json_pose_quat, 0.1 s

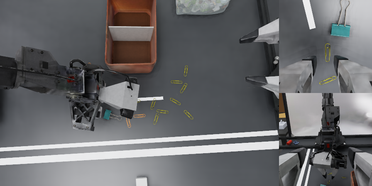R -2 -179 329, 0 100 7, 100 0 -1, 57. L -7 108 39, -2 -3 -100, -98 19 1, 22. Camera -130 6 714, 21 -2 -98, -6 -100 1
{"right": {"position": [-0.002, -0.179, 0.329], "rotation": [0.519, -0.486, -0.479, -0.514], "gripper": 0.057}, "left": {"position": [-0.007, 0.108, 0.039], "rotation": [0.015, 0.638, -0.770, 0.005], "gripper": 0.022}}

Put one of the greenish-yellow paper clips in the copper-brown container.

{"right": {"rotation": [0.520, -0.485, -0.479, -0.515]}, "left": {"position": [-0.010, 0.114, 0.033], "rotation": [0.009, 0.638, -0.770, -0.001], "gripper": 0.023}}
